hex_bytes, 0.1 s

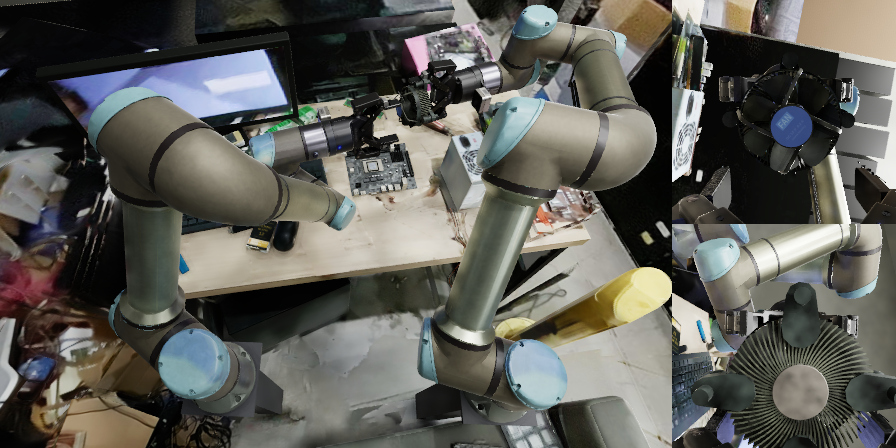R 164 672 682, -95 -1 -31, -5 -98 17, 86. L 135 659 607, 95 0 31, -6 -98 19, 88. Camera 967, 0 88 47, 100 0 0

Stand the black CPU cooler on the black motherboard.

80080080080080080074E8037FA882800800800000
